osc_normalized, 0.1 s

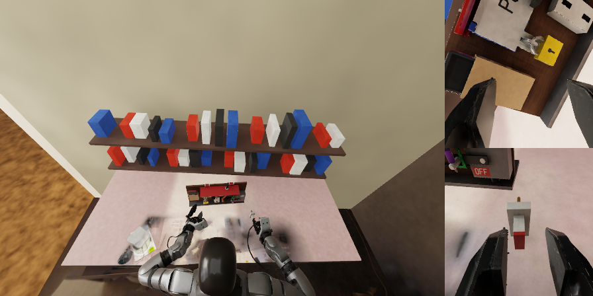R 307 -194 68, 87 26 -41, 27 -96 -2, 31. L 334 137 100, 96 -24 -12, -22 -45 -87, 59. Camera -69 12 1021, 70 1 -72, 4 -100 3

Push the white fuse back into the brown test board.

[0.005, 0.006, -0.003, 0.000, 0.000, 0.000, 0.20, 0.000, 0.000, 0.000, -0.012, 0.007, -0.004, -0.51]
